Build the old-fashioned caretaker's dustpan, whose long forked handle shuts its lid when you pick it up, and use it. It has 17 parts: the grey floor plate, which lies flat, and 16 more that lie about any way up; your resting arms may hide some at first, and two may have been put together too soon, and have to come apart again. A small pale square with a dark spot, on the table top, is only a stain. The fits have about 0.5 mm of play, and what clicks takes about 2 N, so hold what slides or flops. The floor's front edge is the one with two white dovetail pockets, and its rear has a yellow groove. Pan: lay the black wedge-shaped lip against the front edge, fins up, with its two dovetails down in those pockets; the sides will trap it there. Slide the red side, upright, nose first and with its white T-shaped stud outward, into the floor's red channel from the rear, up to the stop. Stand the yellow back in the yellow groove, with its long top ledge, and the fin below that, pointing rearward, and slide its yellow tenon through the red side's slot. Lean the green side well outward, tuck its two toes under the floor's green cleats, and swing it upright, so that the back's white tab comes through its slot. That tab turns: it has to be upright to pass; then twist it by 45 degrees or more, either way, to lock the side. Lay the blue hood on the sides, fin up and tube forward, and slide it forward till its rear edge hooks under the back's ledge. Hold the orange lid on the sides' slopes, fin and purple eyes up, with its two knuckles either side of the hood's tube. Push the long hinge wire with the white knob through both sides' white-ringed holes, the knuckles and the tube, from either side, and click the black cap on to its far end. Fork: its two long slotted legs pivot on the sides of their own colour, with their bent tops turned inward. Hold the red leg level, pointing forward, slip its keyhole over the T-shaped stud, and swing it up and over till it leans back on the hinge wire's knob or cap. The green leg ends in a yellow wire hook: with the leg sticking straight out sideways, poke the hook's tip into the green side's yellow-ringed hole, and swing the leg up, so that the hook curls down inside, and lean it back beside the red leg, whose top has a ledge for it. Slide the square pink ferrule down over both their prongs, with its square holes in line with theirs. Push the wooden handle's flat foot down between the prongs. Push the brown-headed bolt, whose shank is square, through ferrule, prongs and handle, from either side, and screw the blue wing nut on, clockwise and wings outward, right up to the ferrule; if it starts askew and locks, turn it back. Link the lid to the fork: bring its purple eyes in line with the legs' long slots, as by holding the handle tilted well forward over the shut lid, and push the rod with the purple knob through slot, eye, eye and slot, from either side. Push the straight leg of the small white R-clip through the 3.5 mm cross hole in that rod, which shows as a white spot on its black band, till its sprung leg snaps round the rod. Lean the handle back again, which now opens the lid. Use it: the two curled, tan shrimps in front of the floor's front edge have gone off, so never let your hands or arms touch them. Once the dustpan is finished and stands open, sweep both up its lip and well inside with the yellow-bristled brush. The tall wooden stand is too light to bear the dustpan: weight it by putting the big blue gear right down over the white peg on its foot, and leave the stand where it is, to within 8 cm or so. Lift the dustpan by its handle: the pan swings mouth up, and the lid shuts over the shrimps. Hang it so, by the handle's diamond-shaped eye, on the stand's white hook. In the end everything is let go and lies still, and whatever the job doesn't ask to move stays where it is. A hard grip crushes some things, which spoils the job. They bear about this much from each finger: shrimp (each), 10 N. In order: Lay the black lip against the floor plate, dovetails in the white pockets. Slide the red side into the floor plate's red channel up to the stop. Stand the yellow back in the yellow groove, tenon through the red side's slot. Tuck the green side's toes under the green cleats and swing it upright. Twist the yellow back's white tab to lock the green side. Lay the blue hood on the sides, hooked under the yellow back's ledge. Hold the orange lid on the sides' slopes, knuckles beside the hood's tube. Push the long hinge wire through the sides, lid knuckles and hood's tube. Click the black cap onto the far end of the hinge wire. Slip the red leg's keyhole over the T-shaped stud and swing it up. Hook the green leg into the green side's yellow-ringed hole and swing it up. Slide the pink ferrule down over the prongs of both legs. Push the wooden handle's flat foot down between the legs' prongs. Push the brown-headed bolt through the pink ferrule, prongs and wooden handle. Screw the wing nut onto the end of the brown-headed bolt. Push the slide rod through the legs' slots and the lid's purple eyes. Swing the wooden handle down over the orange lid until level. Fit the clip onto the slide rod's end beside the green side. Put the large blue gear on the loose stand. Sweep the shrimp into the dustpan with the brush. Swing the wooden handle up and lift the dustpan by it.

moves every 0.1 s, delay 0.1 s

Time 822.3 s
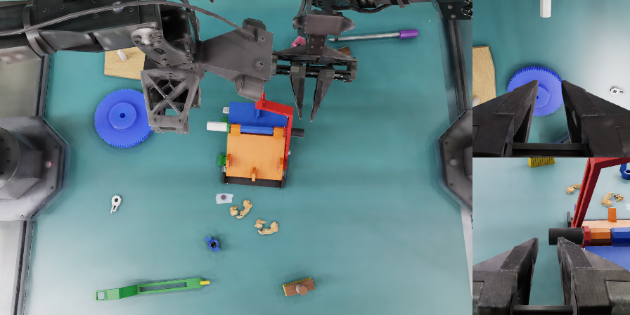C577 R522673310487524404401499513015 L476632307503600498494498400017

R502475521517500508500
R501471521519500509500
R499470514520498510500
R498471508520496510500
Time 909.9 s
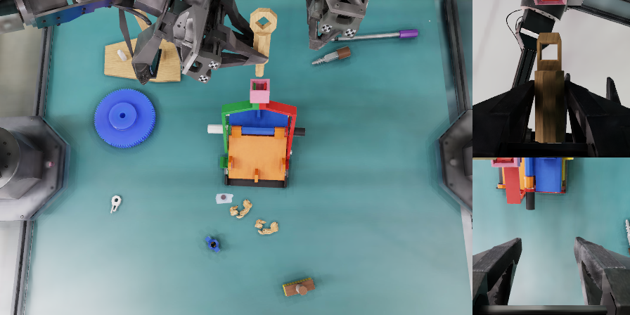C577 R523630328475593475503527596042 L503625317584551481502532595021

L501505500
L500502501
hold
hold
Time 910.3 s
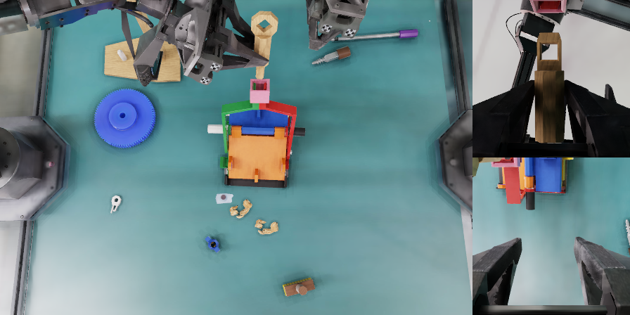C577 R523630328475593475503527596042 L503627317584551480502533595021

hold
L500503500
L500506499501500498490
L500508498501499497490
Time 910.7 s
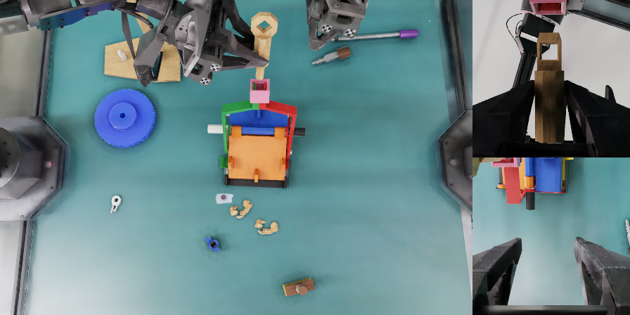C577 R523630328475593475503527596042 L503627317584551480503532595021

L500506498
L500506496
L500506496
L500504496
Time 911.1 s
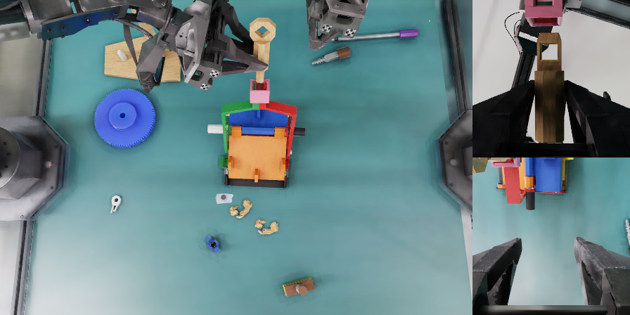C577 R523630328475593475503527596042 L503630316585549482502531595021

L500502497
hold
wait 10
L500502500
L500504498
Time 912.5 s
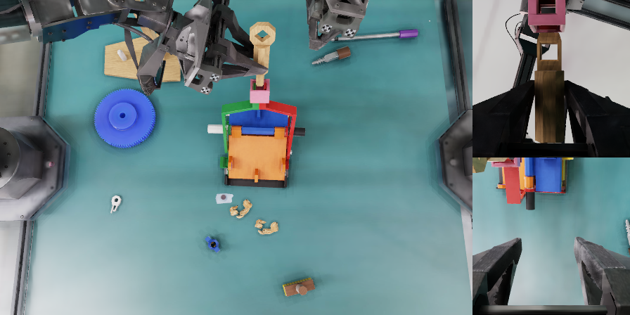C577 R523630328475593475503527596042 L503631315585549481503532595021

L500506498
L500506497
L500507498
L500507498500500499490
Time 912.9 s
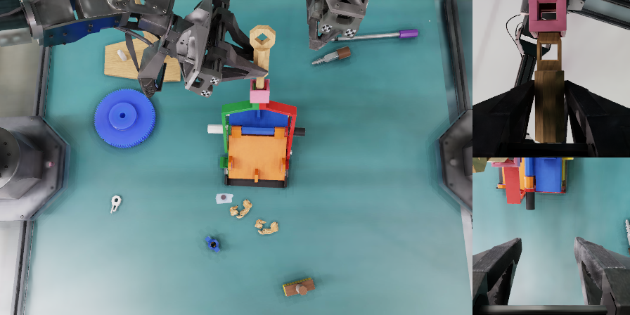C577 R523630328475593475503527596042 L503632315585549481503531595021

L500506498
L499505499
L499503500
L500502501
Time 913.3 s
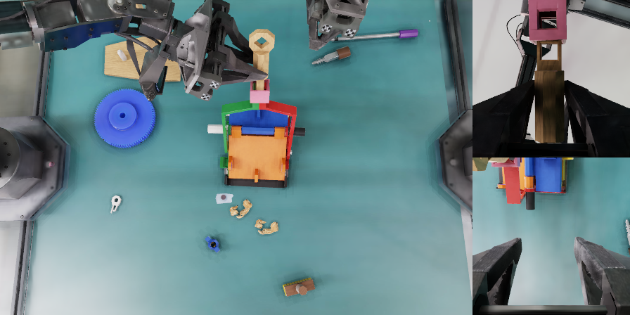C577 R523630328475593475503527596042 L503633314586548482503531595021

hold
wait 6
L500504499
L499506499
L499508498
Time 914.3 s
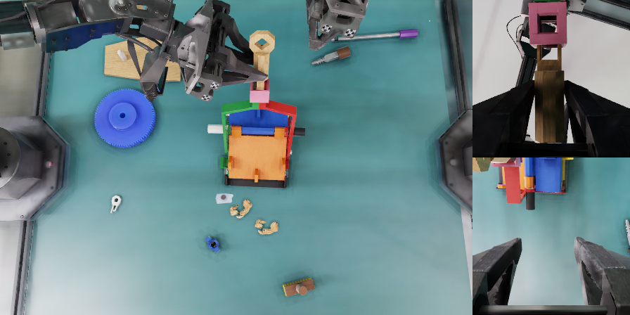C577 R523630328475593475503527596042 L503634314586548481503531595021

L499509497
L500508497
L500507497
L499508497499500500490
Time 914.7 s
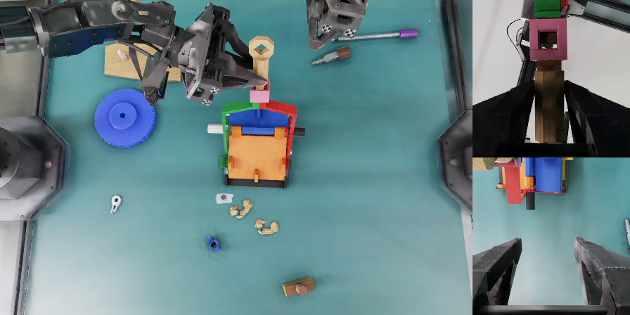C577 R523630328475593475503527596042 L503637313586548481503531595021

L500507497
L500505499
L499502499
L499502499
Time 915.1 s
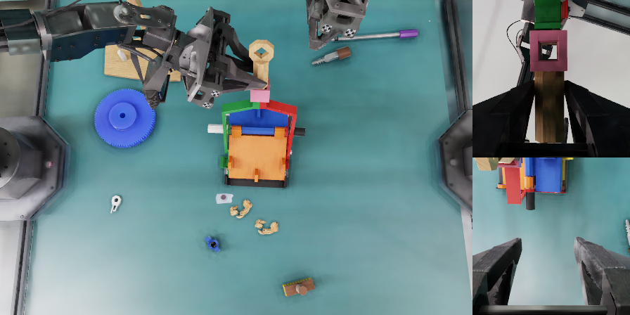C577 R523630328475593475503527596042 L503638313586547481503532595021

L499502499
L499502499
L499502499
L499502499
L499502499
L499502499
L499502499
L500502499
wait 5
L500501500
L500500500
hold
hold
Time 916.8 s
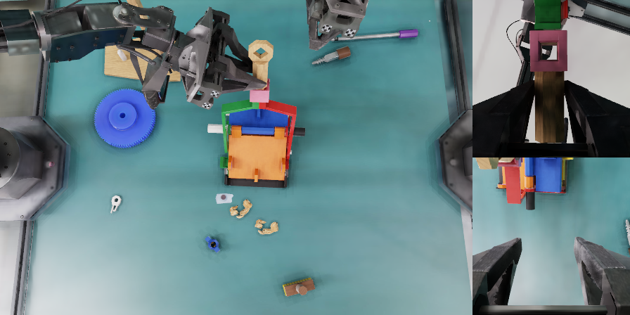C577 R523630328475593475503527596042 L503638313586547481503532595021

hold
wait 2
R492487499498501504484
R484474498497502509484
R473466496495503515491
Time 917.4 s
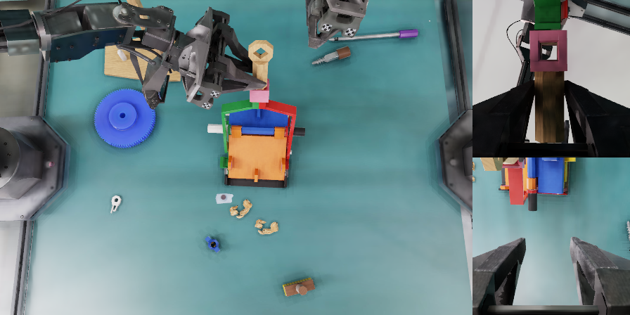C577 R522628328472592474503528596031 L503638313586547481503532595021

R467464494493504519500
R464466494492506521500
R464468494492507521500
R465468495491508521500
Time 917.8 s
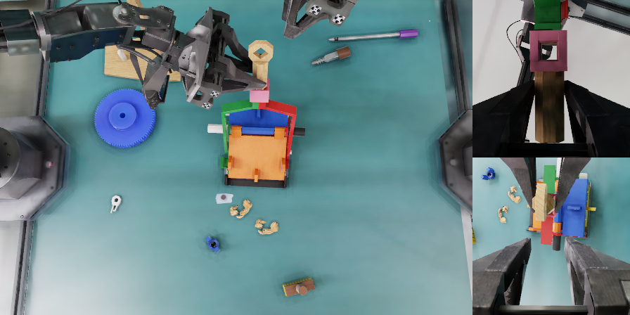C577 R511618324453582468499536593026 L503638313586547481503532595021

R466467496491508521500
R468467498490509521500
R471467498490510520500
R474468500489511519500
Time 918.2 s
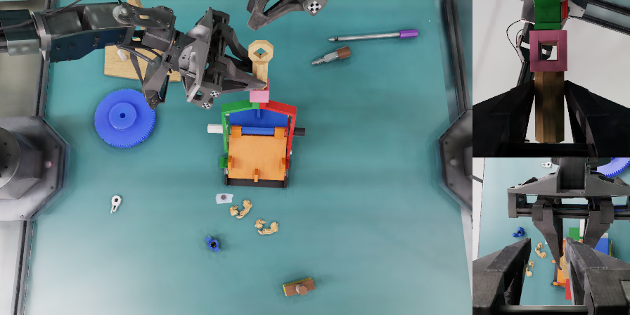C577 R499608322432564466498546589026 L503638313586547481503532595021

R476469501489511518500
R478470503489512517500
R480471505488513516500
R483472509487513516500
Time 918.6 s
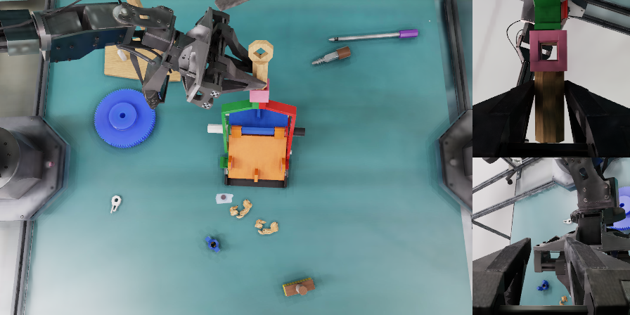C577 R490598323414541470499558582026 L503638313586548481503532595021

R485474511487514515500
R489477515487515514500
R490479517487515513500
R493483519487516511500
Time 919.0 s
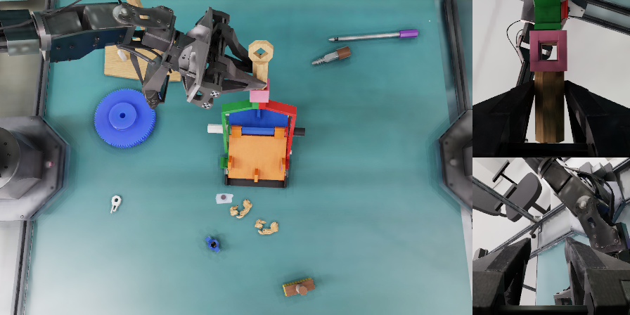C577 R485592327405524479502569572026 L503638313586548481503532595021

R495486521487516510500
R498490523487517509500
R499493524486517508500
R501497525487517506500
